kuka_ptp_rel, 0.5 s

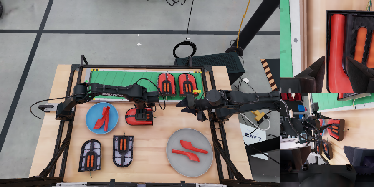R joints 2 36 31 -26 2 -88, -4 -201 203, 0 87 -50, -1 -50 -87, 79. L joints 4 129 109 -63 -4 4, 40 -4 74, 7 -13 -99, -100 -1 -7, 26. Camera -299 3 1034, 41 1 -91, 1 -100 0

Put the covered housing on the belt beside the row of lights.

L: PTP_REL {A1 0.00, A2 -0.05, A3 6.58, A4 -6.78, A5 0.00, A6 0.03}
L: GRIP(70.5)
